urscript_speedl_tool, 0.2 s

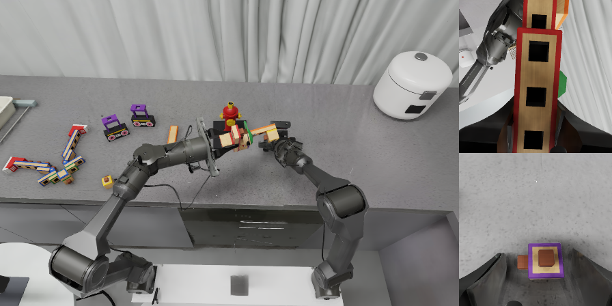R 193 850 618, 2 70 71, 100 -1 -2, 71. L 9 569 418, 93 12 35, -28 -41 87, 31. Camera 870, 0 83 55, 100 0 0

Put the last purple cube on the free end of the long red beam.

speedl(in_tool([0.000, 0.000, 0.000, 0.00, 0.00, 0.00]), a=5) # right
rq_move(73) # right
speedl(in_tool([0.000, 0.000, 0.000, 0.00, 0.00, 0.00]), a=5) # left
rq_move(255) # left
